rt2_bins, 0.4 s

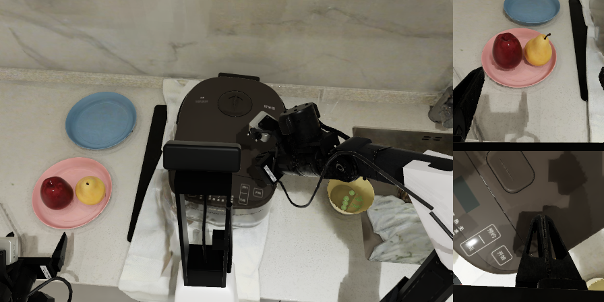R 312 -101 251, 43 49 -76, 75 -66 0, 0. L 137 339 214, 94 3 -33, 4 -100 2, 101. Camera -104 -43 978, 51 2 -86, 4 -100 0

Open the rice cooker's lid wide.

0 130 136 125 127 130 133 255 128 128 128 128 128 128 0
